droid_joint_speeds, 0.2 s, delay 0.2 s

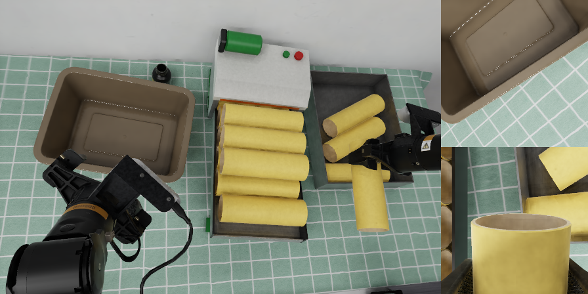R joints 14 86 -72 9 67 18, 306 -195 191, 19 20 -96, -12 -97 -22, 54. L joints 2 60 -54 -6 57 50, 266 289 234, 53 -1 -85, -61 -70 -37, 99. Camera 156 206 733, 31 -19 -93, -7 -98 17

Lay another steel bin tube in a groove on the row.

[0.42, -0.02, -0.12, -0.12, -0.01, -0.28, 0.58, 0.00, 0.00, 0.00, 0.00, 0.00, 0.00, 0.00]
